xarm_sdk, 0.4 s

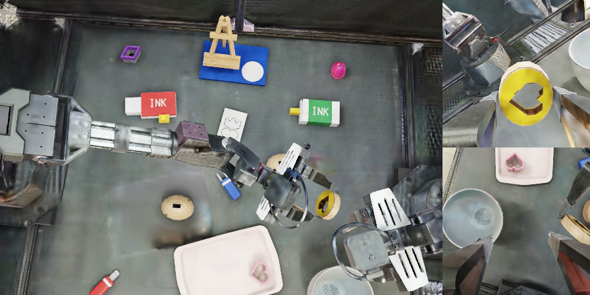R -105 -220 251, -16 39 -91, 94 35 -1, 56. L -26 -182 190, -31 -91 -28, -85 40 -33, 52. Camera -149 16 1015, 25 1 -97, 7 -100 1
right.set_servo_cartesian([-104.9, -219.5, 251.2, -179.2, -24.7, 110.2])
right.set_gripper_position(736)
left.set_servo_cartesian([-25.9, -182.4, 190.3, -130.5, -64.0, -161.7])
left.set_gripper_position(675)

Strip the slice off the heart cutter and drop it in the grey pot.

right.set_servo_cartesian([-78.1, -284.1, 262.0, -180.5, -34.8, 113.5])
right.set_gripper_position(745)
left.set_servo_cartesian([-121.1, -221.0, 174.8, -132.6, -66.5, -165.6])
left.set_gripper_position(134)
